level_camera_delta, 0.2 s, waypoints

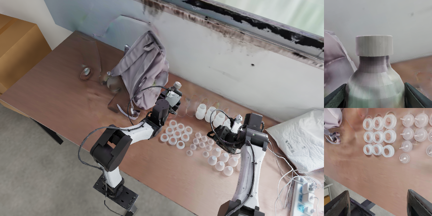R 222 839 362, -48 77 42, 70 62 -35, 58. L 52 870 613, 35 17 92, 86 33 -39, 58. Camera 1078, 0 85 52, 100 0 0

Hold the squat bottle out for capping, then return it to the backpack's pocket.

R500500500500500500501 L486496540498481495460
